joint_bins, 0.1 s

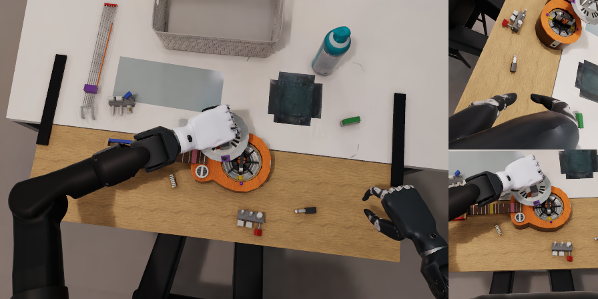R joints -22 -84 29 -10 4 -6 11, 395 -332 173, 6 53 -85, 91 31 26, 18, tips -16 97 167, -16 141 177, -33 104 137, -39 104 115, -53 104 115. L joints -72 31 -73 11 36 -5 -11, 521 1 132, 4 -13 -99, 29 -95 14, 22, tips 42 109 147, 41 160 145, 50 116 106, 63 116 91, 86 113 82. Camera 297 -33 1038, 20 3 -98, 14 -99 0

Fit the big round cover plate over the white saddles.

128 128 128 128 128 128 128 83 128 128 128 128 128 128 128 128 128 128 128 128 128 128 128 128 126 128 128 128 125 130 0 128 128 128 128 128 128 128 128 128 128 128 128 128 128 128
